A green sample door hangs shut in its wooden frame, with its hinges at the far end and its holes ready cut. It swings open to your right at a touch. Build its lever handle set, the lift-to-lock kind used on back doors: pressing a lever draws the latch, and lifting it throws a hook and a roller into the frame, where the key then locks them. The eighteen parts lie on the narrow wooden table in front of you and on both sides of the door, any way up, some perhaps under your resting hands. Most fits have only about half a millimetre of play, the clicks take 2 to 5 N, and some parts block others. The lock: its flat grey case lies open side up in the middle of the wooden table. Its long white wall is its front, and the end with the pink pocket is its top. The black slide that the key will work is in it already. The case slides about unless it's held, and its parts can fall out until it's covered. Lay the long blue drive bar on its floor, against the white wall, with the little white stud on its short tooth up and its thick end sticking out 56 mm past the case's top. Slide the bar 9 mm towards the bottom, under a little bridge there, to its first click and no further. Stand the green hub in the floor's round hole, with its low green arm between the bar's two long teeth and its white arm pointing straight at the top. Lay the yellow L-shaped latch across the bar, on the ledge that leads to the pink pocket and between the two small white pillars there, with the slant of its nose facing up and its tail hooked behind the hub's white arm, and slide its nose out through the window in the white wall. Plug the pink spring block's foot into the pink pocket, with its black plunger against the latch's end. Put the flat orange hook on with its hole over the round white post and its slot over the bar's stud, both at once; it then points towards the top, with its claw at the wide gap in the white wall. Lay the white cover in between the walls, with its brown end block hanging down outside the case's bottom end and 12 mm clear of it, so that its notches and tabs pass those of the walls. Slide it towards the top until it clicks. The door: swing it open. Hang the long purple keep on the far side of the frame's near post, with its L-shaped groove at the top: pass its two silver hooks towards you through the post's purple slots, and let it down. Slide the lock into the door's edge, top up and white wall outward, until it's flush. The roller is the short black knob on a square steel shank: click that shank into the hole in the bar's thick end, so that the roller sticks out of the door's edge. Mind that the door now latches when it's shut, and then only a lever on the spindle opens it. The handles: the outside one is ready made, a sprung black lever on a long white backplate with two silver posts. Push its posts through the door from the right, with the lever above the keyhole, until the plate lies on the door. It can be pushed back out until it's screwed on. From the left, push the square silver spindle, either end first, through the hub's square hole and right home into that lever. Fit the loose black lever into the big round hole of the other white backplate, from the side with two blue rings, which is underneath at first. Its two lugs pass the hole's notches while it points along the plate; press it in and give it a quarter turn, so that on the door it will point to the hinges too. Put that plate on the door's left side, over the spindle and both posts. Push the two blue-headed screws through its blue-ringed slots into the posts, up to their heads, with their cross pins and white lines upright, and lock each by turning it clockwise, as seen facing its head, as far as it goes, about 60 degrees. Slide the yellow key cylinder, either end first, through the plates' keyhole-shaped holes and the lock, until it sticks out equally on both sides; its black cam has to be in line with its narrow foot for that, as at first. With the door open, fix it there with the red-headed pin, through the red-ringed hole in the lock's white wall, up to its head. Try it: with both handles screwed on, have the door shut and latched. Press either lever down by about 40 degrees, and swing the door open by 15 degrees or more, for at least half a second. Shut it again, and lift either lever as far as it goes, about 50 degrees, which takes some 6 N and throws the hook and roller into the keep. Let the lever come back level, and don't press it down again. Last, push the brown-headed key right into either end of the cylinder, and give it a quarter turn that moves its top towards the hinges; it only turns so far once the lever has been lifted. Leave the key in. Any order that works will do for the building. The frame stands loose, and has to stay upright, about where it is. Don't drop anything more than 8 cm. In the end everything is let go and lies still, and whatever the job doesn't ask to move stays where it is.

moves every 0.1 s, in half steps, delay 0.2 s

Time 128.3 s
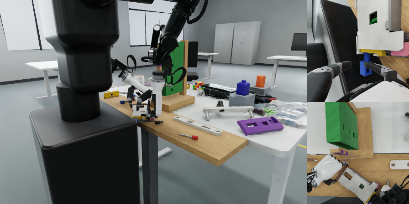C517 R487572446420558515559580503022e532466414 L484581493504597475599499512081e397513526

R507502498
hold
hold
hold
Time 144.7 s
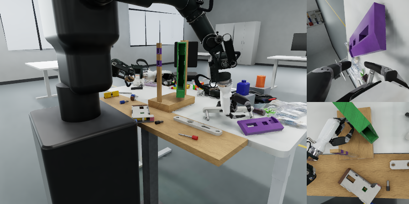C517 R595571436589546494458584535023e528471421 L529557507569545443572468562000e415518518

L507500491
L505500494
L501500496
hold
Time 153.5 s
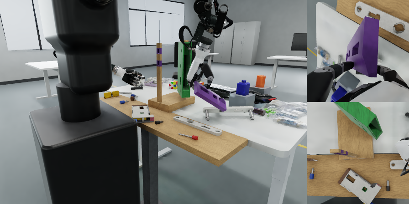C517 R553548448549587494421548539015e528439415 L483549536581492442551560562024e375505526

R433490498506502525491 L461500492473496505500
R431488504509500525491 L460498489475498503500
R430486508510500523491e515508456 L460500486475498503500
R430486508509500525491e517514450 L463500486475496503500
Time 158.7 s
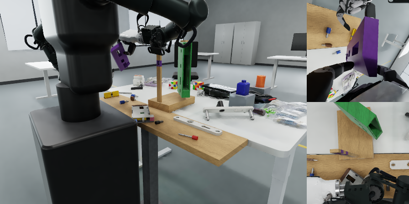C517 R464512497459570559433433532014e532484402 L448532500578447534562555444024e355493516

hold
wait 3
L506496502
L510494503
L512490504
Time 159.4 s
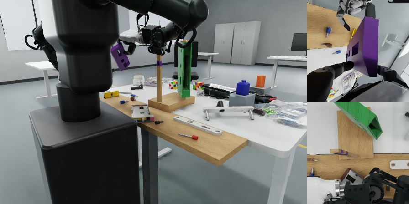C517 R464512497459570559433433532014e532484402 L448532500578447534562555444024e355493516

L508492503
L508492503
L510492503
L512492504
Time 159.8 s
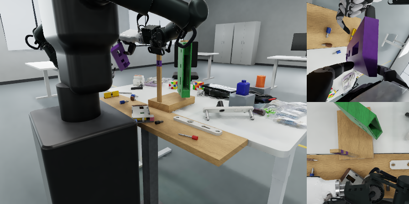C517 R464512497459570559433433532014e532484402 L450531500578447534562555444025e355493517

L512492504
L511492506e508496516
L511492506e508494516
L512490504
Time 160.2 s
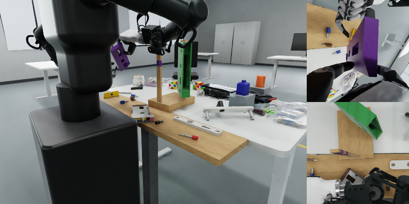C517 R464512497459570559433433532014e532484402 L452529501578447534562555444025e356493517

L512492504
L511492506
L511492506
L508494503
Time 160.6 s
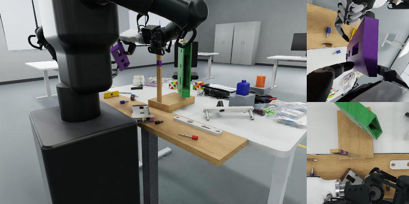C517 R464512497459570559433433532014e532484402 L454528502578447534562555444025e357493520

L506494505
L508494506
L506494505
L503498502
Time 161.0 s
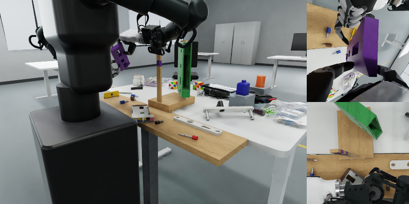C517 R464512497459570559433433532014e532484402 L456527503578447534562555444025e357492520

hold
hold
L502500501499500502473
L502500501499500502473
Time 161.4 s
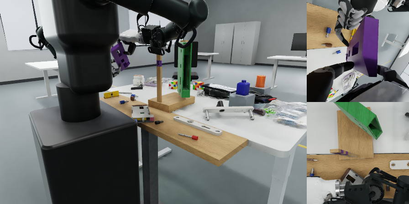C517 R464512497459570559433433532014e532484402 L456526503578447534562555444025e357492521

L500498500500500500488
L500500500500500500488
L500500500500500500488
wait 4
R500500500500498500521
R500500500500498500521
R499500502500500500515
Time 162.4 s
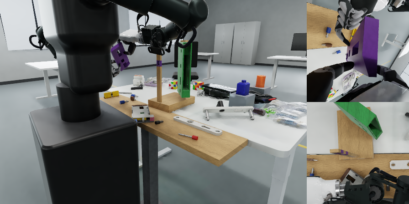C517 R464512497459570559433433532014e532484402 L456526503578448534562555443018e357492521

R499500502500500500505
hold
hold
hold
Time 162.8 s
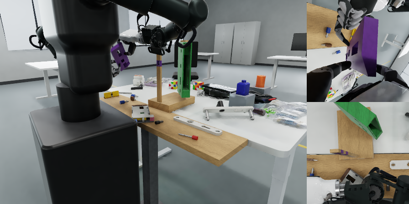C517 R464512497459570559433433532023e532484402 L456526503578448534562555443018e357492521

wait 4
R504492495
R506482489
R511472483
R513468480
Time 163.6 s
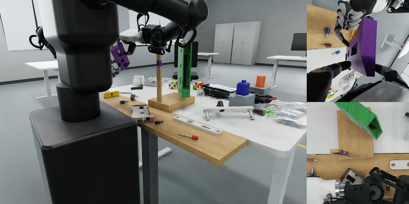C517 R464511496458570558433433532023e532484402 L456526503578448534562555443018e357492521

R532468469497510500500
R549472460494518501500
R542484469496514499500
R546494470494518501500
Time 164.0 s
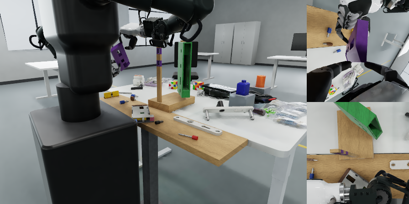C517 R468505491460570559434433535023e534479396 L456526503578448534562555443018e357492521

R557496463490524503500
R560500463490524503500
R563504463490524503500
R563506458490526503500
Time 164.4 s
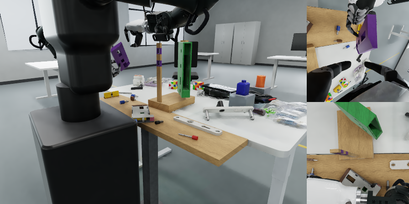C517 R477503485467572561441434546024e535475383 L456526503578448534562555443018e357492521

R560508463490524503500
R535506479494514501500 L510498503516500500490
R513502493498506499500 L521496506532498498490
L527492511538498497490
